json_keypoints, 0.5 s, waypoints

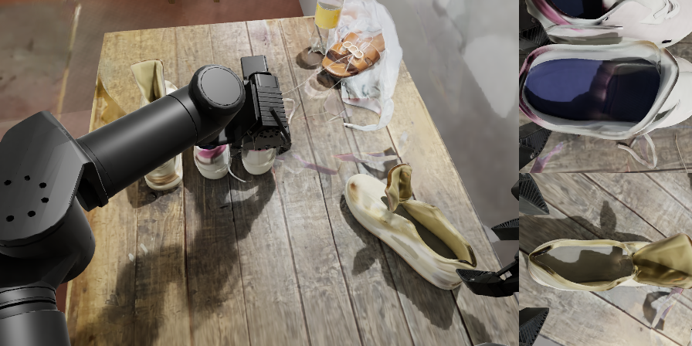R 254 -305 135, 29 19 -94, 54 -84 0, 101. L 550 17 54, 24 -1 -97, -1 -100 0, 80. Camera 159 77 714, 46 -7 -89, -15 -99 0
{"right": {"points": [219.0, -327.5, 247.4, 221.2, -253.8, 135.0, 286.7, -355.8, 134.7]}, "left": {"points": [521.2, 17.8, 170.8, 549.8, -32.7, 54.5, 550.5, 66.9, 54.1]}}

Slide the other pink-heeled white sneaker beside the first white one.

{"right": {"points": [224.4, -327.2, 200.1, 226.8, -253.6, 87.7, 292.0, -355.3, 87.4]}, "left": {"points": [522.5, 18.6, 166.1, 551.6, -37.7, 49.9, 551.7, 74.1, 49.6]}}
